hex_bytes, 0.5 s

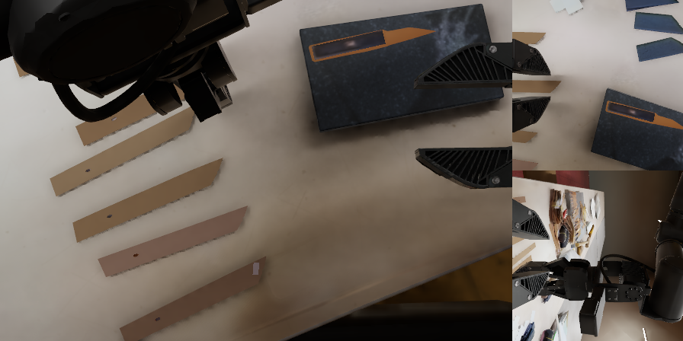R 71 553 52, -100 0 -1, -1 0 100, 39. L -89 671 94, 1 100 0, 43 0 -90, 28. Camera 708, -7 100 3, 100 7 0

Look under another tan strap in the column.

800800800800800800A2080B7FE888801804807BD9
